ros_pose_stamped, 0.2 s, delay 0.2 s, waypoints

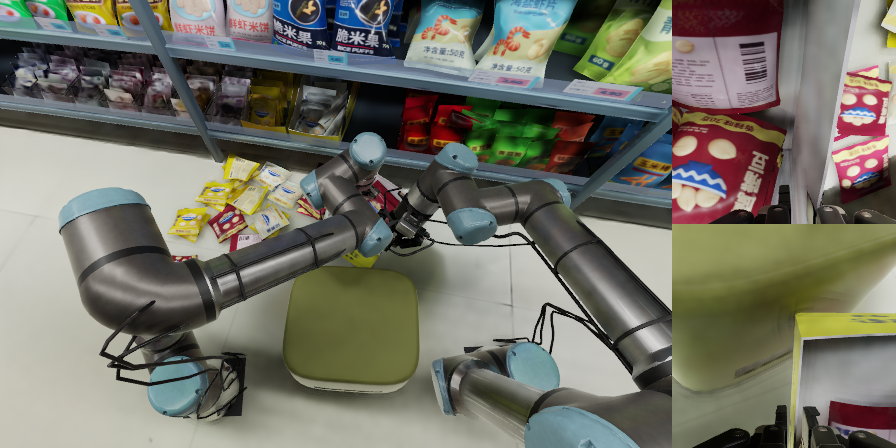R 315 -102 204, -16 39 -91, 57 79 23, 14. L 506 -37 181, 33 4 -94, 57 79 23, 15. Camera -39 23 1003, 46 0 -89, -4 -100 -2
right_pose: {position: {x: 0.3150, y: -0.1023, z: 0.2038}, orientation: {x: -0.281, y: -0.936, z: -0.165, w: 0.135}}
right_gripper: {position: 0.0145}
left_pose: {position: {x: 0.5060, y: -0.0370, z: 0.1808}, orientation: {x: 0.318, y: 0.933, z: 0.073, w: 0.150}}
left_gripper: {position: 0.0148}

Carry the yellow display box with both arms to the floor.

right_pose: {position: {x: 0.3151, y: -0.1023, z: 0.2035}, orientation: {x: -0.281, y: -0.936, z: -0.165, w: 0.135}}
right_gripper: {position: 0.0081}
left_pose: {position: {x: 0.5065, y: -0.0364, z: 0.1798}, orientation: {x: 0.318, y: 0.934, z: 0.073, w: 0.150}}
left_gripper: {position: 0.0100}
